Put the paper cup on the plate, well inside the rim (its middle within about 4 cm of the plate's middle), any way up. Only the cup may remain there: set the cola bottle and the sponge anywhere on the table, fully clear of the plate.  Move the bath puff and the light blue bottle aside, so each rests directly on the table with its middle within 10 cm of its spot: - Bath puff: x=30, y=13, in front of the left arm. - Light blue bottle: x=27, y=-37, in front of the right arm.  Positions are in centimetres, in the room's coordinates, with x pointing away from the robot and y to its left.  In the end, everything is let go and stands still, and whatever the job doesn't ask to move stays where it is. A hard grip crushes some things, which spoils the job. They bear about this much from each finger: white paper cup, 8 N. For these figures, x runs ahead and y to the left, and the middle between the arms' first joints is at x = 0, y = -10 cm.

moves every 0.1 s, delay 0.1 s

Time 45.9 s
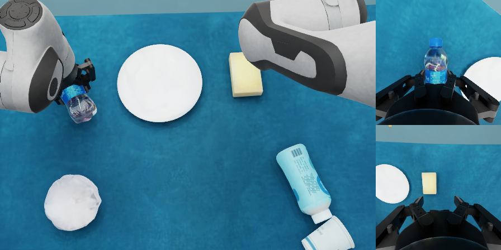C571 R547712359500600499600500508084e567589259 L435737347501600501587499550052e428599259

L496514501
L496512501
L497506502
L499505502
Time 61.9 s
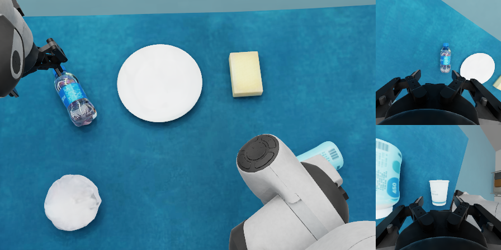C571 R566730270547584474537454420085e554582218 L426705340500600501587500549084e438585236

R507509496500500499492
R513518493500501499492
R510516494500501500495
R507513497500501501496
R507510499
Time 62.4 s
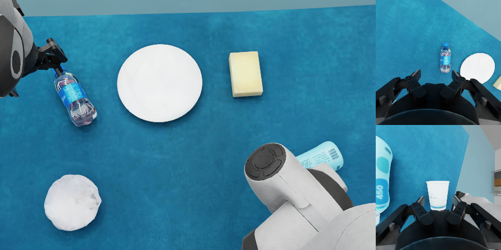C571 R570736268548584473536454419077e556582226 L426705340500600501587500549084e438585236

R508514495
R506512496
R505506499
R504505498
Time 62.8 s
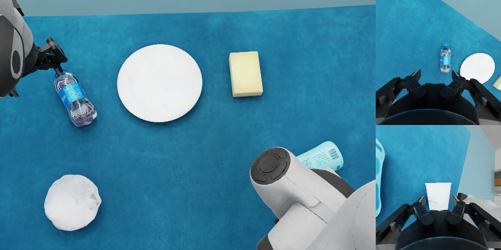C571 R572740266548584473536453419072e560582235 L426705340500600501587500549084e438585236

R503507497
R502505498
R503504499
R503505499
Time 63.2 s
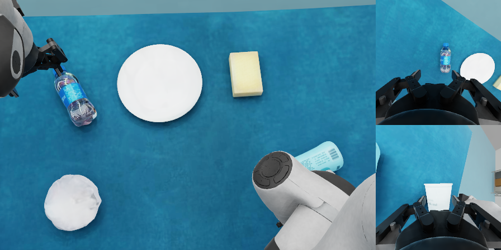C571 R573742266548584473536453419072e562583239 L426705340500600501587500549084e438585236

R504507497
R502504498
R501502498
R500500499
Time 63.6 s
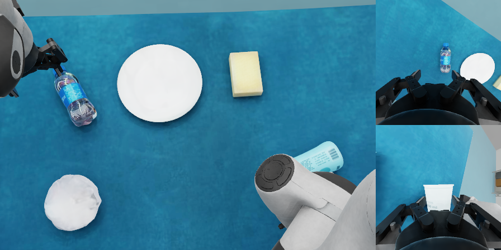C571 R574744265547584473536454419073e563583241 L426705340500600501587500549084e438585236

hold
R500500500500500500491
R500500500500500500491
R501500499500500500495
R502500498
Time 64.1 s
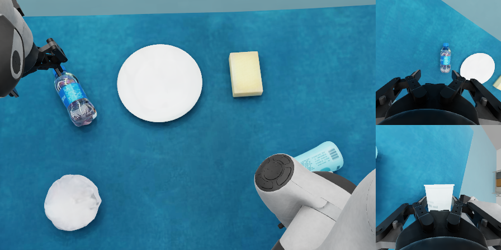C571 R574744266547584473536454419063e563583241 L426705340500600501587500549084e438585236

R502500498
hold
R504499501
R508498503
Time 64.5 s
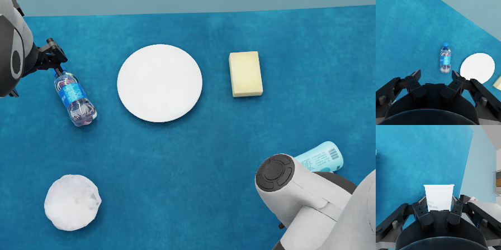C571 R575744265547584473536454419064e563583241 L426705340500600501587500549084e438585236

R510497505
R510496506
R507490507
R504484508
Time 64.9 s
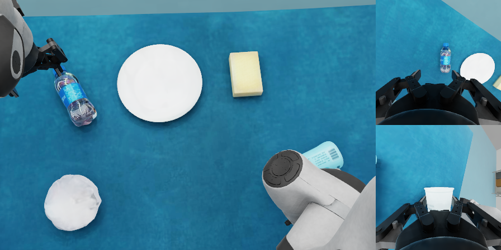C571 R578742267547584473536454419064e564582237 L426705340500600501587500549084e438585236

R501480509
R499480507
R499489503
R500496500
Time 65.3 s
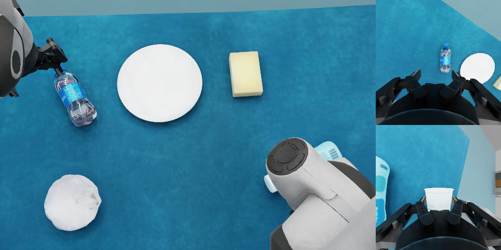C571 R578735271548584474536454419064e562581229 L426705340500600501587500549084e438585236

hold
hold
hold
hold
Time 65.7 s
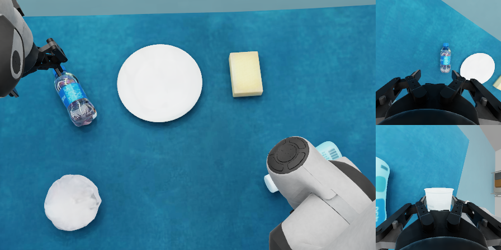C571 R578735270548584473536454419064e562581228 L426705340500600501587500549084e438585236

R492499501501499500500
R484498500
R473497498502499499500
R469495498502499498500
R467495498502498499500
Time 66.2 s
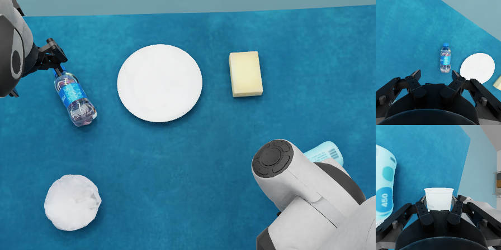C571 R569735270549584476537456419064e561581226 L426705340500600501587500549084e438585236

R467495498
R468495499501499499500
R467495500502499498500
R467497503502498499500
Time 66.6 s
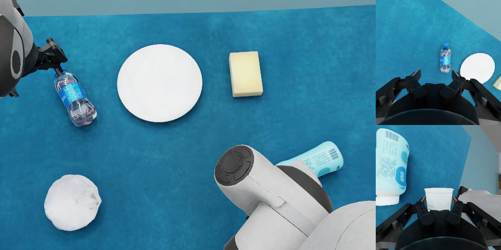C571 R555733271550584480539458418064e559582226 L426705340500600501587500549084e438585236

R469498505501498500500
R470498511503497501500
R469498514505495502500
R471498518506494503500
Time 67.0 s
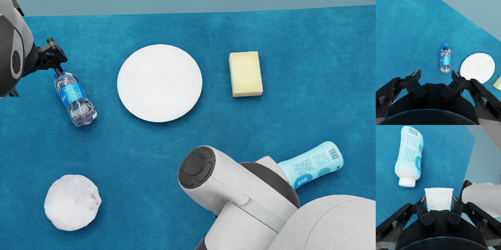C571 R542732275549586487544462419064e557582229 L426705340500600501587500549084e438585236

R474500521506495503500
R475500524505495503500
R474501524505494503500
R475500524505494503500
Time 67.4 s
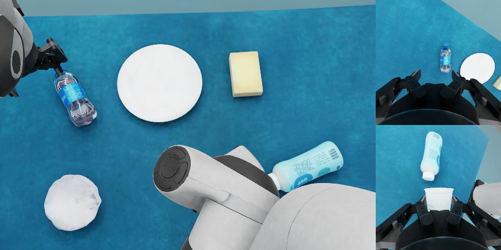C571 R531731284545589498553471420064e555583233 L426705340500600501587500549084e438585236

R476500525506495503500
R477501526506495504500
R477501527506494504500
R479501527504495503500
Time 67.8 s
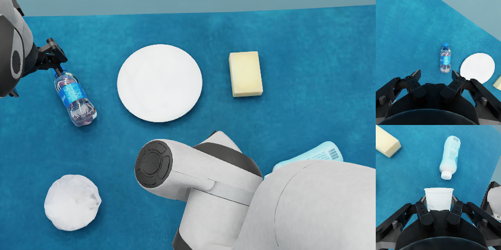C571 R521731295540591510561481423064e554584240 L426705340500600501587500549084e438585236

R480500528503495502500
R480500530503495503500
R482501529503495503500
R483502530503495503500
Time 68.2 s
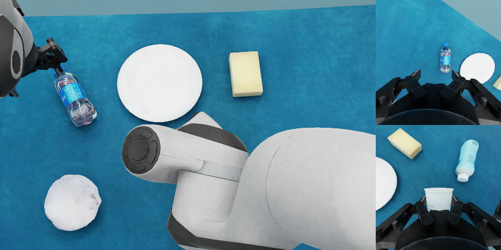C571 R512731307535592516567488427064e553586248 L426705340500600501587500549084e438585236

R483502531503495502500
R483501532503495503500
R483500531503496503500
R483500531503495503500
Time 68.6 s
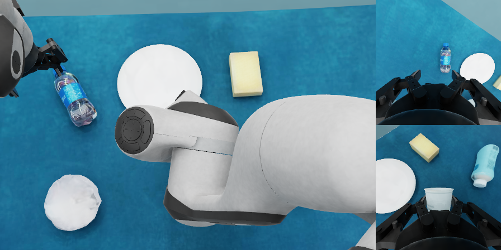C571 R506732320530593523572494431064e552590256 L426705340500600501587500549084e438585236

R483501531503495502500
R483502531502495503500
R484501531502495503500
R484501532501496502500
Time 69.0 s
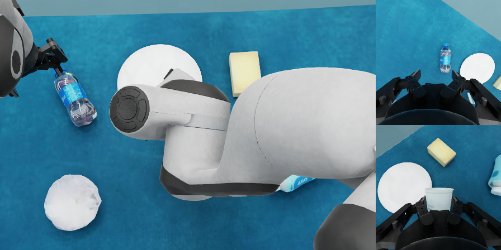C571 R499732333524593528577499437064e551594263 L426705340500600501587500549084e438585236

R484501531
R484502532499498500500
R485501532498498500500
R486501531498498501500
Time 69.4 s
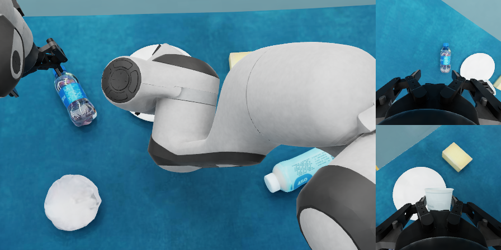C571 R493733346522593528579500439064e549599271 L426705340500600501587500549084e438585236

R485501531
R490501518
R492504515499499500500
R492506514499498501500
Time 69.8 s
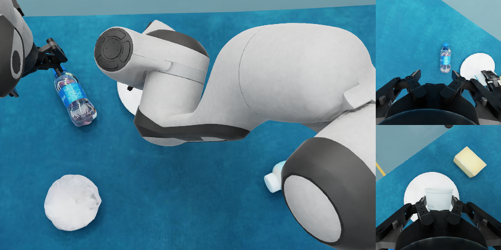C571 R489733355521594527580499441064e548605277 L426705340500600501587500549084e438585236

R491507519
R495505512499499500500
R496505503
R497507501499499500500
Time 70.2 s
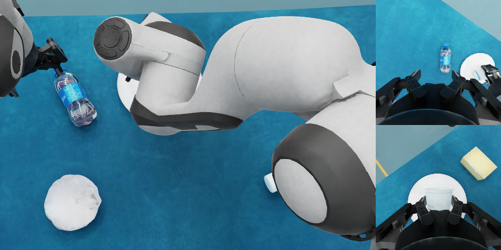C571 R487736361520594527581499442064e547609281 L426705340500600501587500549084e438585236

R498510502
R499509504
R499504503
R498504501
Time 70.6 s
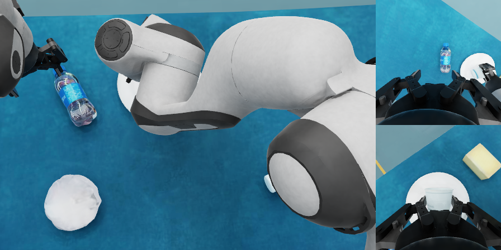C571 R486740361519595526582499442064e546611283 L426705340500600501587500549084e438585236

R499506500
R499507500
R499504501500499500520
R499501502500500500520
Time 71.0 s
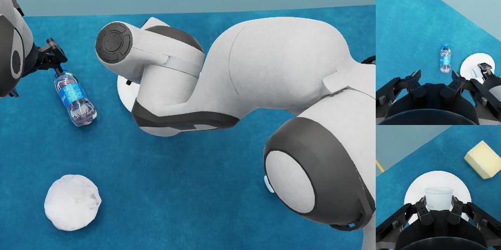C571 R486742361519595526582499443068e545612283 L426705340500600501587500549084e438585236

R499500501500500500516
R499500500500500500507
hold
hold
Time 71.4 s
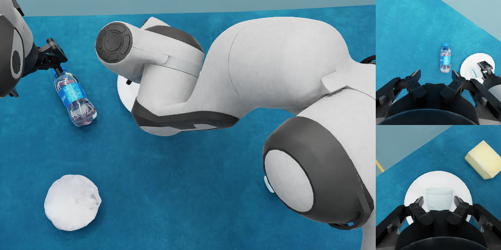C571 R486742361519595526582499443084e546611282 L426705340500600501587500549084e438585236

hold
R499485500
R500470500
R503453498
R507449495
R514458490
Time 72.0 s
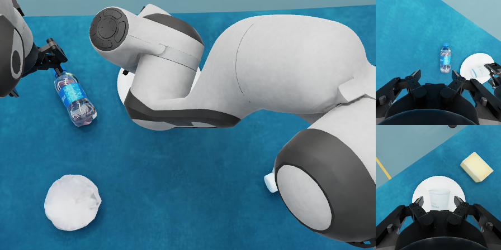C571 R487726362519594527582499443084e548604276 L426705340500600501587500549084e438585236

R520466488
R523476486
R521479488
R520480487
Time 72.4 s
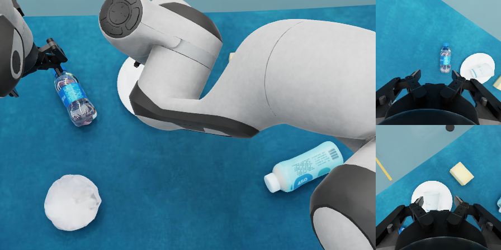C571 R495714357520594526582499443084e553595266 L426705340500600501587500549084e438585236

R520480487
R521479487
R520480488
R511489492
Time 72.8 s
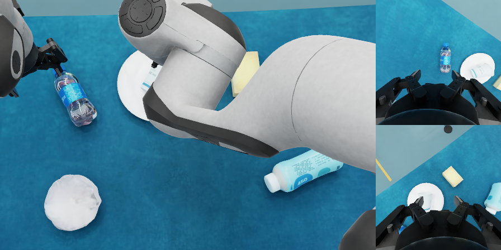C571 R504705353520594526582499443084e556589257 L426705340500600501587500549084e438585236

R503497497
R498503499
hold
hold
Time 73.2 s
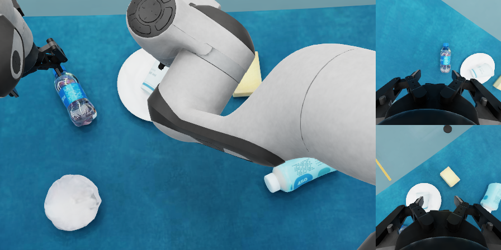C571 R505705352519595526582499443084e557588254 L426705340500600501587500549084e438585236

hold
hold
hold
hold
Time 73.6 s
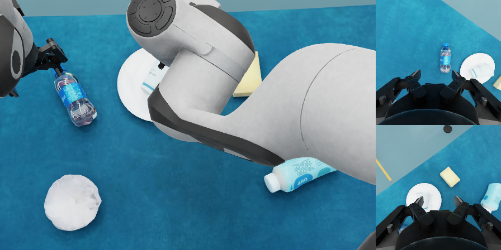C571 R504705352519595526582499443084e557588254 L426705340500600501587500549084e438585236

hold
hold
hold
hold
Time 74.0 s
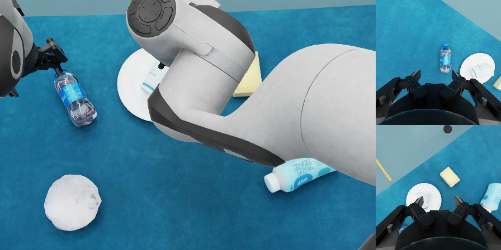C571 R505704352519595526582499443084e557588254 L426705340500600501587500549084e438585236

hold
hold
hold
hold
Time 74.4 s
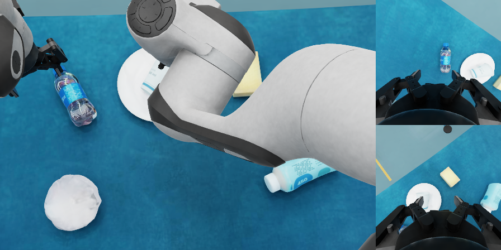C571 R505704352519595526582499443084e557588254 L426705340500600501587500549084e438585236

done
